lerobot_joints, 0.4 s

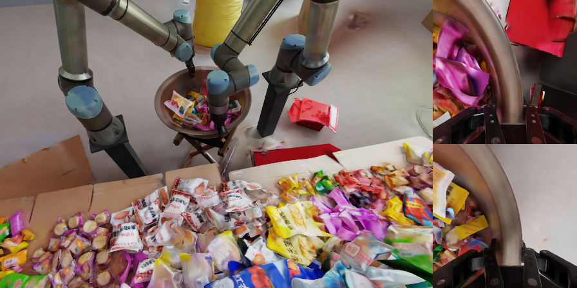R joints 194 -66 116 -141 -93 16, -244 21 -5, 3 2 -100, -100 3 -3, 41. L joints 7 -73 123 -140 -88 9, 195 10 9, 3 2 -100, 100 -3 3, 41. Camera 707 -215 833, -48 20 -86, 38 93 0
{"right_j1.pos": 193.8, "right_j2.pos": -65.9, "right_j3.pos": 115.8, "right_j4.pos": -140.8, "right_j5.pos": -92.9, "right_j6.pos": 16.2, "right_grip.pos": 47, "left_j1.pos": 6.5, "left_j2.pos": -72.8, "left_j3.pos": 122.9, "left_j4.pos": -139.6, "left_j5.pos": -88.4, "left_j6.pos": 9.0, "left_grip.pos": 47}

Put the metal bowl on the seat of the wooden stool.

{"right_j1.pos": 191.9, "right_j2.pos": -63.6, "right_j3.pos": 115.2, "right_j4.pos": -142.5, "right_j5.pos": -93.3, "right_j6.pos": 14.8, "right_grip.pos": 0, "left_j1.pos": 8.3, "left_j2.pos": -72.1, "left_j3.pos": 124.4, "left_j4.pos": -141.8, "left_j5.pos": -87.9, "left_j6.pos": 10.8, "left_grip.pos": 3}
